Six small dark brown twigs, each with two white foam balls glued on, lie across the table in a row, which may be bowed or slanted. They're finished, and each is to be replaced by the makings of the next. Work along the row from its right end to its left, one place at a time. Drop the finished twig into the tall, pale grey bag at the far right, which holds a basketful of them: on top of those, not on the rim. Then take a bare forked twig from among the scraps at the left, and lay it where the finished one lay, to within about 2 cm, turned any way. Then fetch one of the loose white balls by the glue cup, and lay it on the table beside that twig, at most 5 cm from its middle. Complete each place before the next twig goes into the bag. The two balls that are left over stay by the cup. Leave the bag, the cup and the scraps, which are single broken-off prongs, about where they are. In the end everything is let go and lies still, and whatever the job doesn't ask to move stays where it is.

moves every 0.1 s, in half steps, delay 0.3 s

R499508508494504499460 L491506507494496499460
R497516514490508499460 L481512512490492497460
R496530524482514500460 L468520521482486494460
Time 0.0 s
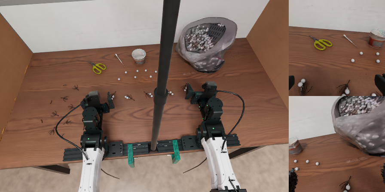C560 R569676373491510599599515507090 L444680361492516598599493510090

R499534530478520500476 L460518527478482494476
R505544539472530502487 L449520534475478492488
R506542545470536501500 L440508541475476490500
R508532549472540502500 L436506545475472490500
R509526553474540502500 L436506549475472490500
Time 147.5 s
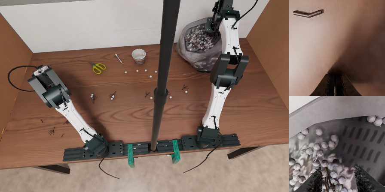C560 R596657452511574567599500483033 L375722376492600495516506599002

R492504503 L488438527515498513500
R494502501 L490458517511498509500
L495482506504498504500
hold
L498506500
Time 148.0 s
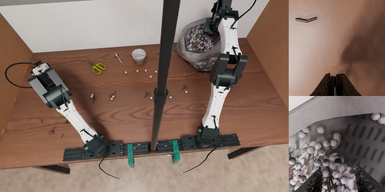C560 R595658453511575566599500483033 L374714379487599501515501599002

L498506500
L498506500
L500506498
L500506498
L500506498
L500506498
L500506498
L500506498
R488500497498498500500 L512502499500506500500
R476500494498496500500 L522498498500512500500
R459500490496492500500 L543492496498522498500
R447498483496490500500 L557482495498530498500
R434498476494488499500 L568468498502538500500
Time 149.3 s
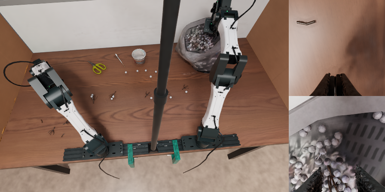C560 R594658452510575565599500484033 L374712380486599502515500599002

R426496470494488499500 L578462501504544500500
R421484463494488499500 L586470499504548500500
R421474461498488500500 L588480500504548498500
R423468461500488500500 L593490498502550498500
R425472459498488500500 L593494498502550496500
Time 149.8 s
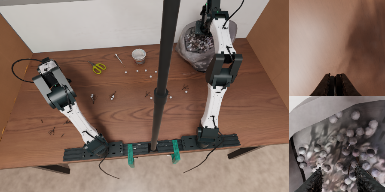C560 R581662451505579561600499493033 L386710380487599503534502594002

R425480459496488500500 L595494496504550496500
R425484461496488502500 L593494496505548494500
R427492464496488500500 L593494496505548494500
R429496462496488500500 L593496498503548494500
R431508462496488500500 L595498496503550494500
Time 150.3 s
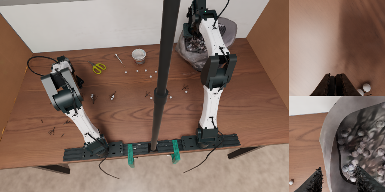C560 R563661446499582557600499504033 L404709381487599506561503579002

R435516462496490500500 L595498496503550494500
R441524465496490500500 L593496494503548494500
R447530467498490500500 L593496494505548494500
R454536470498488500500 L593498494505548494500
R458540470496488500500 L593498494503548494500
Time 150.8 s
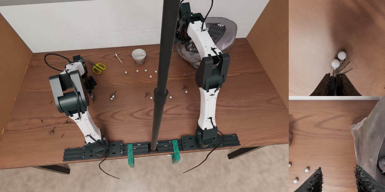C560 R546667440493585552599499514033 L421708381490599509583503556002

R462544473496486500500 L593500494501548494500
R462548475496486500500 L593500492501548494500
R460556472496484500500 L591500490501548494500
R460562474494482499500 L591500490503546494500
R460568472492482497500 L591498490503546494500
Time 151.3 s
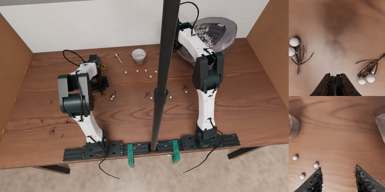C560 R535679437490587548598499522033 L439708383493599512596503528002

R460572474492480497500 L589498490501546494500
R458588472488480497500 L589498490501548492500
R460600470486480497500 L589498492501548492500
R466604471486482497500 L591504496501548492500
R472602473486482497500 L590508500499548494500
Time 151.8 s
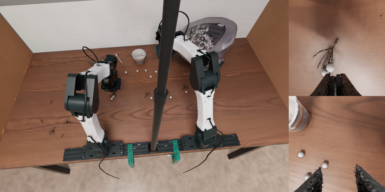C560 R527689434487588546595498530033 L457708382497599513600503498002

R482596476490486497500 L578526505499536494500
R488588479492490499500 L562540501499524494500
R494578477492494499500 L546542498497514494500
R498556480492494499500 L529532490495508494500
R500548480492494499500 L519534488494504495500
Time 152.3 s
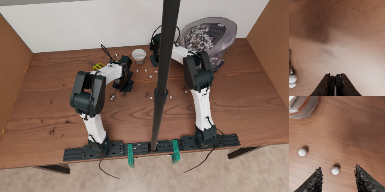C560 R520706432485590542593498538033 L474710383501599514596503471002

R501544484494496499500 L517534489494502495500
R501546484494496499500 L515540485492502495500
R504548480494496499500 L512540481492502495500
R502546480494496499500 L510538481492500495500
R502542480494496499500 L508538477490500497500
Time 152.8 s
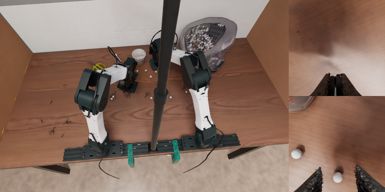C560 R519713432484590541592499538033 L479714384503599516594503466002

R504542482492496499500 L508540477490500497500
R504540482492496499500 L508540477490500497500
R504536482494496499500 L504532476492500497500
R502526482494496499500 L502528476492500497500
R504522482494496499500 L500524476492500497500
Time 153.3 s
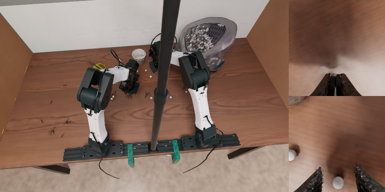C560 R519718432485590541592499538033 L481717385503599516594503466002

R504522482494496499500 L500522478492500497500
R504522482494496499500 L500520478492500497500
R504522482494496499500 L500520478492500497500
R501516486496496500500 L502516482492500497500
R501510492 L503510490494500497500
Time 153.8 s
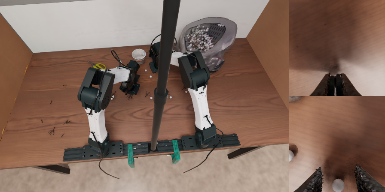C560 R519719432485590540592499539033 L481719384503599516594502466002

R500504496 L503506494
L502502496
hold
hold
hold
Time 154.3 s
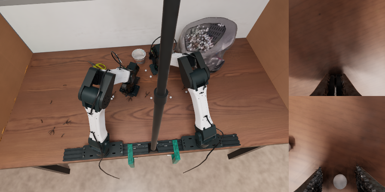C560 R519722430484591538592499540033 L481721382504599513594500466002

hold
R500500500500500500477 L498500500500500500526
R500500500500500500477 L498500500500500500526
R502500500500500500489 L498500500500500500515
hold
hold
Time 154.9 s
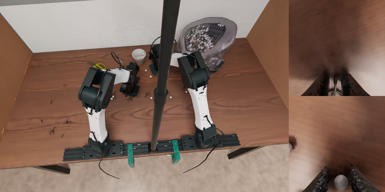C560 R519722430483591538591500541017 L481721382504599512594500466019

hold
R502496500 L500496500
R502492502 L500492502
R502480502 L500480502
R500468504 L499468506
R494448495 L493448507
R487426491 L489426515508500497500
R484430499506502503500 L494428526514502495500
R481430510512502505500 L501438536519502494500
